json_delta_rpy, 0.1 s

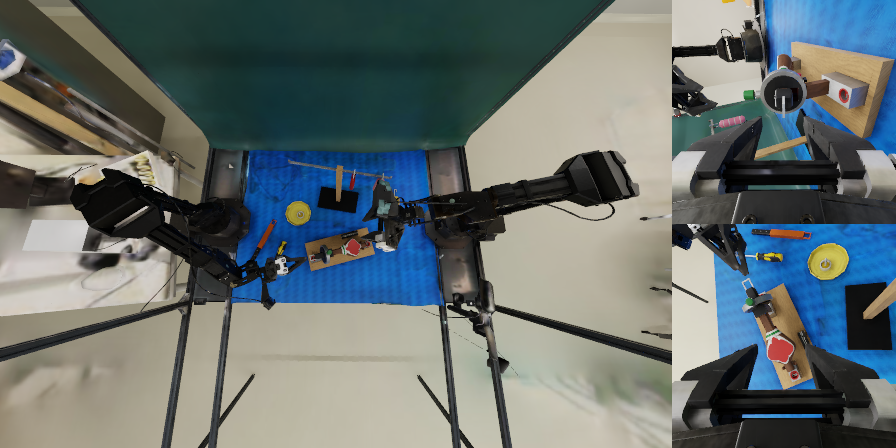R -59 -80 251, -8 66 -75, 97 -13 -22, 51. L -153 122 144, 25 -91 -34, -3 35 -94, 40. Camera -158 7 802, 20 0 -98, 1 -100 0

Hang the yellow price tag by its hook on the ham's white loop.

{"right": {"position": {"x": 11.2, "y": -16.2, "z": -2.0}, "rotation": {"roll": -2.0, "pitch": 2.6, "yaw": -5.8}, "grip": 0.84}, "left": {"grip": 0.66}}
